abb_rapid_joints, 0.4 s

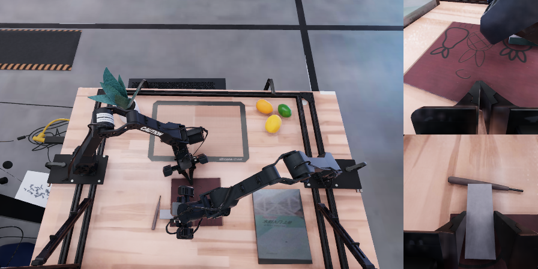R joints 21 137 97 -7 14 14, -173 113 29, -1 70 -71, 100 2 0, 33. L joints 14 124 68 -23 56 78, -47 52 18, -77 -30 -56, -35 94 -3, 0. Camera -311 10 1001, 43 0 -90, 2 -100 1
T_ROB_R: MoveAbsJ [20.8,136.8,97.3,-7.3,13.6,14.0], vmax, fine, tool0;
T_ROB_R: g_MoveTo 33.0;
T_ROB_L: MoveAbsJ [14.0,123.9,68.1,-22.5,56.2,77.9], vmax, fine, tool0;
T_ROB_L: g_MoveTo 0.0;

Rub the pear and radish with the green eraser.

T_ROB_R: MoveAbsJ [21.6,133.3,89.5,-2.2,14.3,14.1], vmax, fine, tool0;
T_ROB_R: g_MoveTo 0.0;
T_ROB_L: MoveAbsJ [14.1,124.4,67.6,-22.0,55.9,77.9], vmax, fine, tool0;
